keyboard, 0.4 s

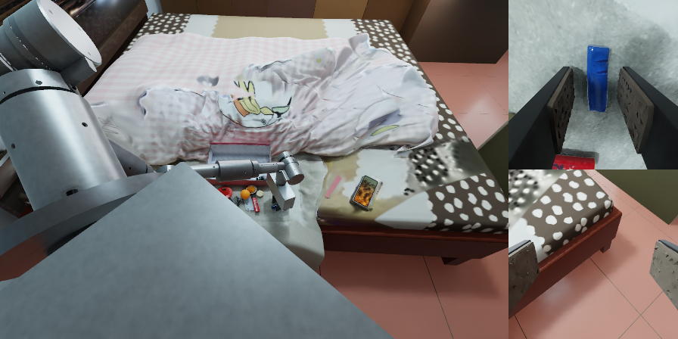R 777 642 187, 50 68 54, 73 0 -68, 78. L 95 895 497, -1 100 -1, 38 0 -92, 30. Base. Head 42 53. Camera 914, 0 80 60, 100 0 0

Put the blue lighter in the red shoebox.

L> d1 f5 x20
